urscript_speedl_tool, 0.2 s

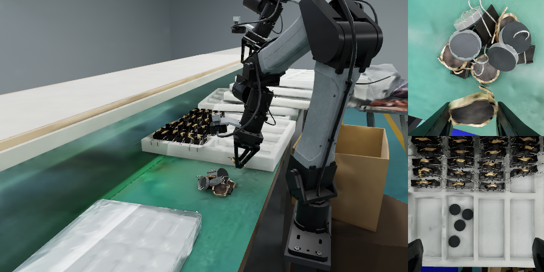R 152 96 1135, -41 89 18, 37 -1 93, 98. L 90 326 769, -28 96 -1, 7 3 100, 42. Camera 411, 0 32 95, 100 1 0

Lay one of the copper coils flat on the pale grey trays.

speedl(in_tool([0.000, 0.000, 0.000, 0.00, 0.00, 0.00]), a=5) # right
rq_move(0) # right
speedl(in_tool([0.007, 0.005, -0.012, -0.01, 0.00, 0.00]), a=5) # left
rq_move(160) # left
